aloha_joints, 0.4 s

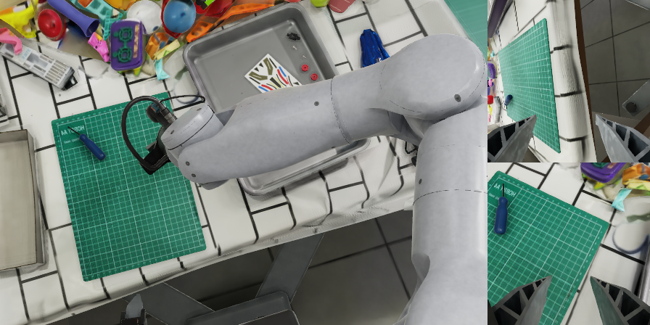R joints -13 -65 -24 -100 122 15 -50, 409 20 70, 39 19 -90, 43 -90 0, 37. L joints 165 -82 -83 -128 95 2 -5, 145 149 43, 73 -13 -67, -66 12 -74, 58. Camera 95 -18 1105, 22 -7 -97, -29 -96 0
[2.884, -1.436, -1.449, -2.239, 1.651, 0.033, -0.086, 0.74, -0.229, -1.129, -0.417, -1.746, 2.138, 0.266, -0.877, 0.47]

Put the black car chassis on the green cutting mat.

[2.884, -1.436, -1.449, -2.239, 1.651, 0.033, -0.086, 0.74, -0.199, -0.966, -0.458, -1.858, 2.111, 0.276, -0.847, 0.57]
